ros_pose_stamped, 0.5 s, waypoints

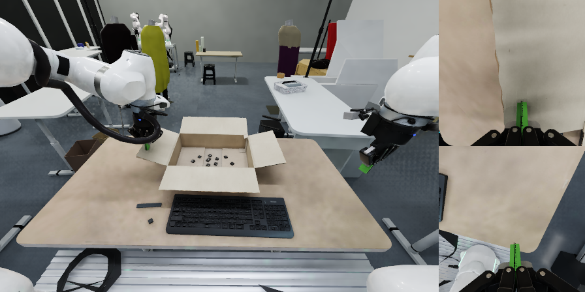R 314 -474 214, 0 0 -100, 34 -94 0, 0. L 490 266 149, 1 16 -99, -1 -99 -16, 0. Camera -53 -23 574, 79 -1 -61, 0 -100 2
right_pose: {position: {x: 0.3138, y: -0.4741, z: 0.2138}, orientation: {x: -0.985, y: -0.175, z: -0.001, w: 0.000}}
right_gripper: {position: 0.0000}
left_pose: {position: {x: 0.4901, y: 0.2664, z: 0.1489}, orientation: {x: -0.997, y: 0.007, z: -0.003, w: 0.079}}
left_gripper: {position: 0.0002}

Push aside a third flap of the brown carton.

right_pose: {position: {x: 0.3138, y: -0.4739, z: 0.2137}, orientation: {x: -0.985, y: -0.175, z: -0.002, w: 0.001}}
right_gripper: {position: 0.0004}
left_pose: {position: {x: 0.4419, y: 0.2335, z: 0.1598}, orientation: {x: -0.993, y: 0.112, z: 0.004, w: 0.047}}
left_gripper: {position: 0.0000}
